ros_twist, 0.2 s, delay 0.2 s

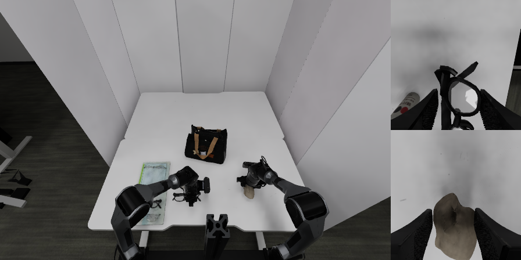R 312 -235 78, 15 -2 -99, -14 -99 0, 50. L 244 65 92, 1 -2 -100, -100 -1 -1, 48. Camera -126 27 973, 69 2 -72, 1 -100 -2

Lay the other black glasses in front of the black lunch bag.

right_twist: {linear: {x: 0.000, y: 0.000, z: 0.000}, angular: {x: 0.00, y: 0.00, z: 0.00}}
right_gripper: {position: 0.040}
left_twist: {linear: {x: 0.072, y: -0.127, z: -0.034}, angular: {x: -0.04, y: -0.04, z: 0.01}}
left_gripper: {position: 0.042}
